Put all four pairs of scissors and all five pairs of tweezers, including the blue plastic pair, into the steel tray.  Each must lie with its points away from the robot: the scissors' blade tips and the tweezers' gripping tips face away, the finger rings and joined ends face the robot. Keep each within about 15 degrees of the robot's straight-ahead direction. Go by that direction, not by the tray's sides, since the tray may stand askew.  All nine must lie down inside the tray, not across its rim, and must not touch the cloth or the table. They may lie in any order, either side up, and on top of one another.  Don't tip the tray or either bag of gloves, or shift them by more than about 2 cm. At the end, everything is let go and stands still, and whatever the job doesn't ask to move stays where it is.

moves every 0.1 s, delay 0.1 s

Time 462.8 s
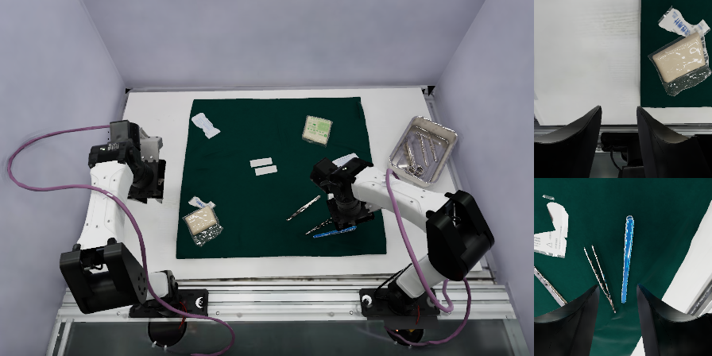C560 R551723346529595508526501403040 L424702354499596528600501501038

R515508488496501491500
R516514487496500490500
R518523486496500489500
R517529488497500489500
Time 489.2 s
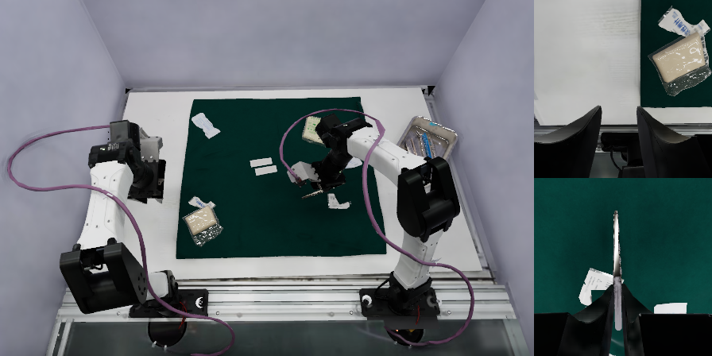C560 R543722372464592486467502594008 L424702354499596528600501501038

R567484537501550504493
R567487539503550504493
R568484541504551503493
R569481544505551502493
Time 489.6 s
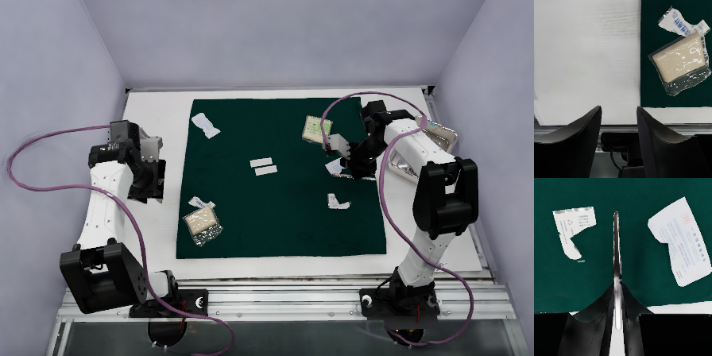C560 R566720383462592502517505598008 L424702354499596528600501501038

R570477548506551501493
R570474553506551501493
R572480553505551501493
R573485550504552501493
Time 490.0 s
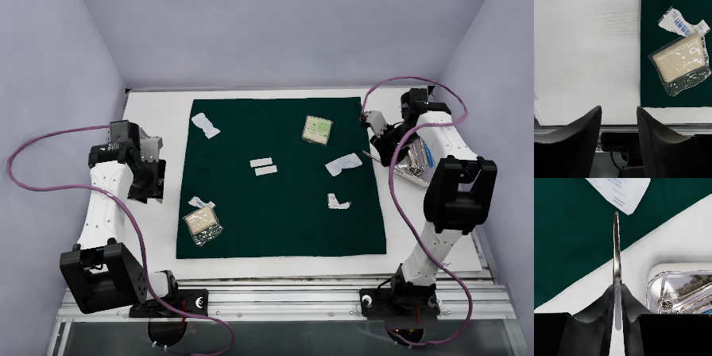C560 R592716396471593524567502574008 L424702354499596528600501501038

R575492548503553501493
R576495548504553500493
R570501545504549500493
R565506540504545500493
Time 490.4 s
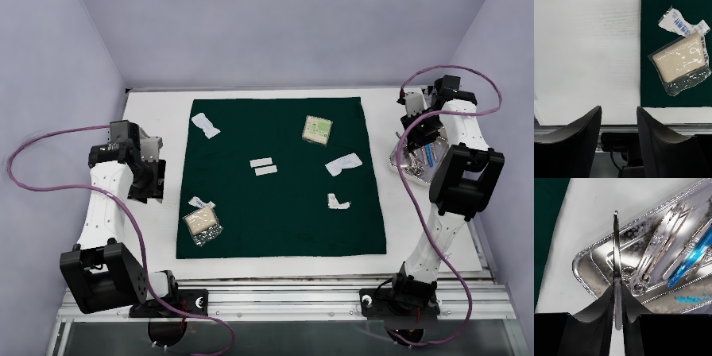C560 R612717407485594532592502538008 L424702354499596528600501501038

R546513530505534500493
R530517523506524500493
R515514515506514500493
R508510514507508499493
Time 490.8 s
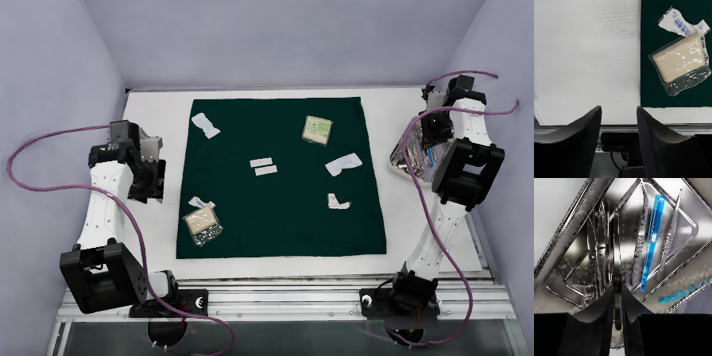C560 R625724413497594533600501507008 L424702354499596528600501501038

R506505513506504499493
R506501512506503499493
R506496512506502499493
R505494511506502499493
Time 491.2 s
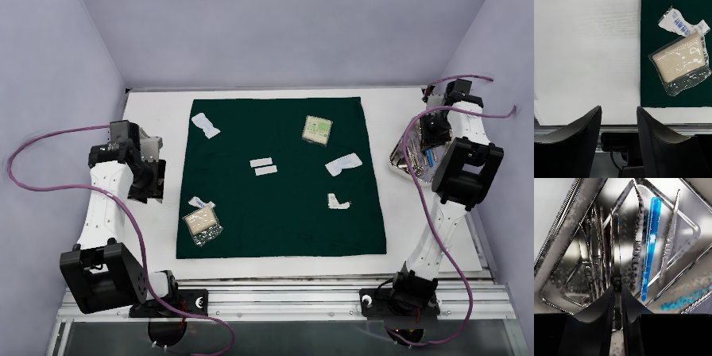C560 R626728413498594534600501503008 L424702354499596528600501501038

R505494510506502500493
R505494510506501500493
R504494510506501500493
R504495510506501500493
R504495510506501500493
R504495509505501500493
R504495509505501500493
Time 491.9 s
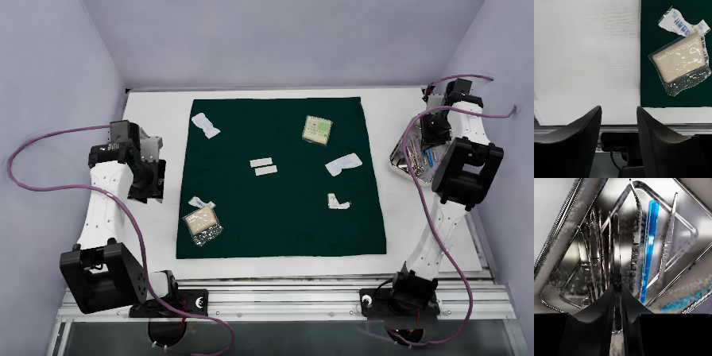C560 R626727414499594534600500503008 L424702354499596528600501501038

R504494509505501500493
R504494509505501500493
R504494509505501500493
R504494509505501500493
R504494509505501500493
R504495508505501500493
R503495507505501500493
R502495505504501500493
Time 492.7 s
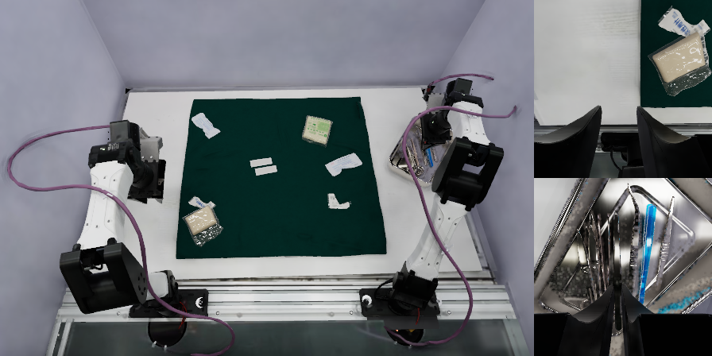C560 R627727415499593536600500502008 L424702354499596528600501501038

R501496503
R500497502
R499497501
R499497500
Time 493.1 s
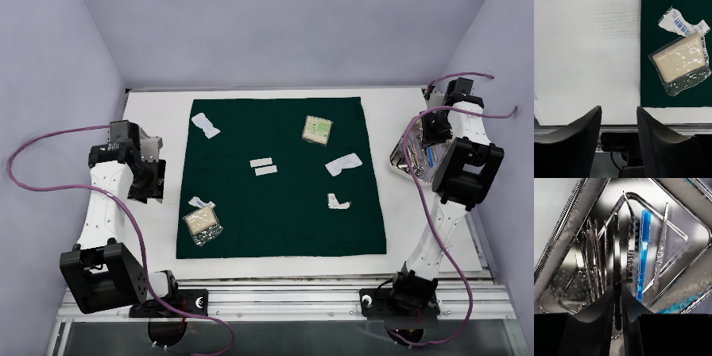C560 R627727416500593538600499502008 L424702354499596528600501501038

R499497500
R499497500
R499497500
R499497500
R499497500
R499497500
R499497500
R499503500
R499508500
R499513501502500501493
R500515502
R501512504
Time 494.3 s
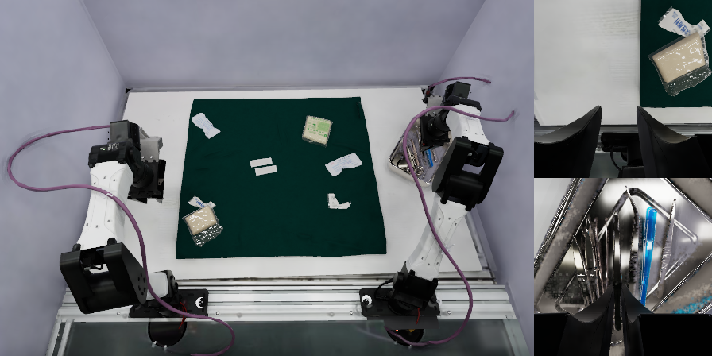C560 R627731415499593537600500502008 L424702354499596528600501501038

R502508505
R502502505503500500514
R501501504502500501513
R500501502501500501512
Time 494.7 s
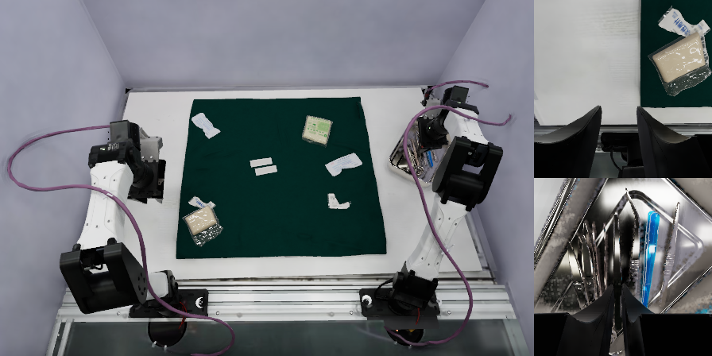C560 R627734416499592539600500501014 L424702354499596528600501501038

hold
hold
hold
R500493500
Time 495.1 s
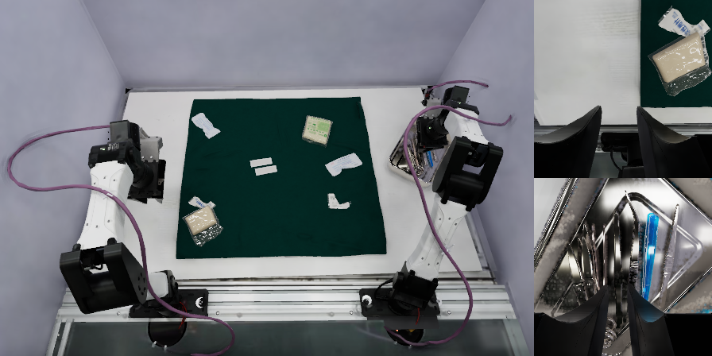C560 R627734416499592539600501501020 L424702354499596528600501501038

R500486500
R500467500
R500448500
R500432496506500500509
R498427487509500500509
R494430470516500500515
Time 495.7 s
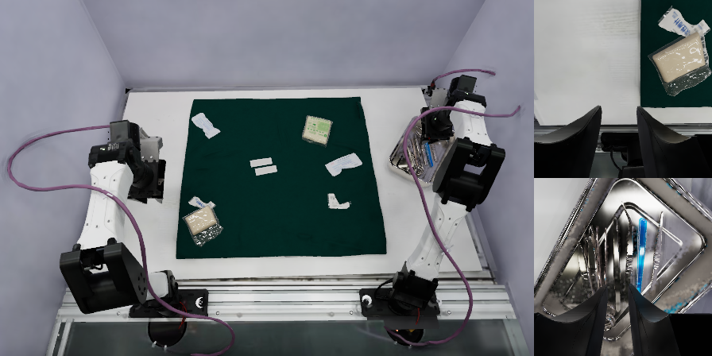C560 R627722417499591542600501501028 L424702354499596528600501501038

R493426463524500499509
R494436468526499499507
R498444485528499497500
R501462503522498497500
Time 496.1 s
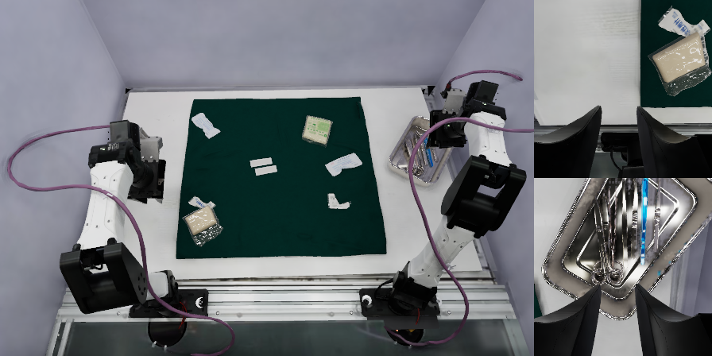C560 R625707404498584554600502500037 L424702354499596528600501501038

R499482507513498498500
R499490509507498499500
R500491507505498499500
R499492505504499499500
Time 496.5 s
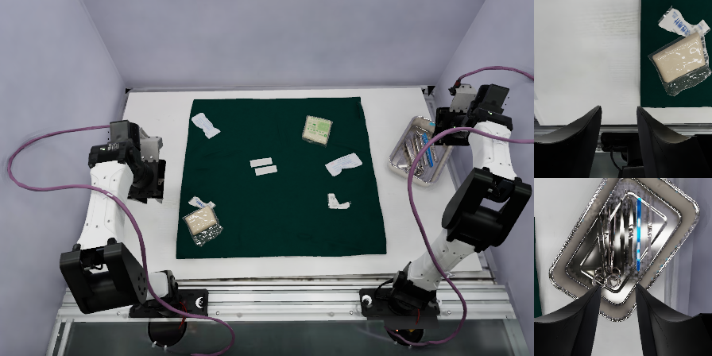C560 R626702404499577564600501500037 L424702354499596528600501501038

R499493503503499499500
R500493503503499499500
R500493502
R500493502
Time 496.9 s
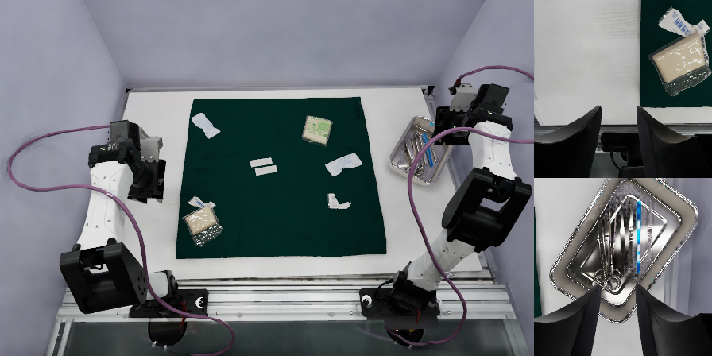C560 R626702404499576565600501501037 L424702354499596528600501501038

R500494502
R500494502
R500494502
R500495501
R500495501
R500495501
R500495501
R500495501
R500495501
R500495501
R500495500
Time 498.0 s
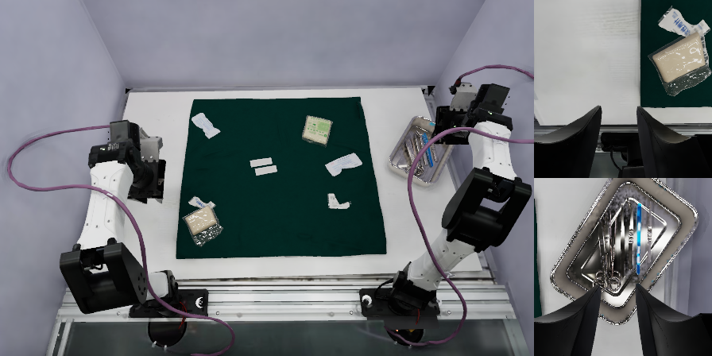C560 R626701405499575566600501501037 L424702354499596528600501501038

R500496500
R500496500
R500496500
R500496499
R500496499
R500496499
R500496499
R500496499
R500496500
R500495500
R500496500
R500496500
R500496500
R500496500
R500496500
R500496500
R500497500
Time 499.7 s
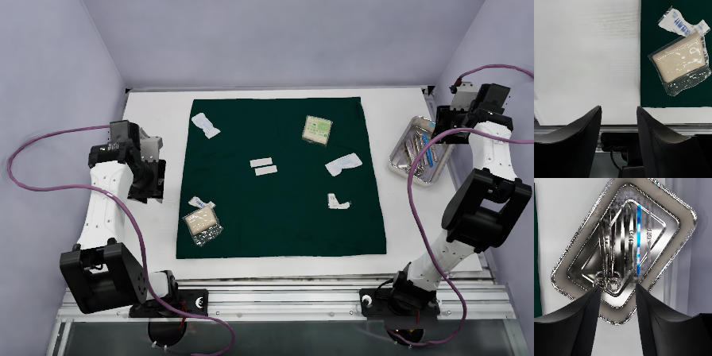C560 R625701405499575566600501501037 L424702354499596528600501501038

done
